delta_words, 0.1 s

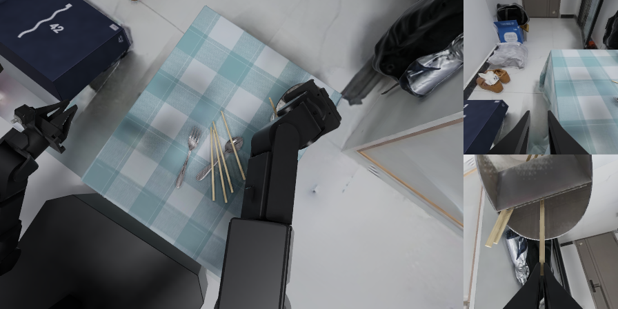R 191 705 178, 47 76 45, -55 -16 82, 3. L -363 762 174, 51 36 78, 84 0 -55, 19. Camera 936, 0 100 9, 100 0 0

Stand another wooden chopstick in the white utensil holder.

R down 16 away 1 tipaway 1 cw 1 tipleft 1 close 3 L right 0 open 1
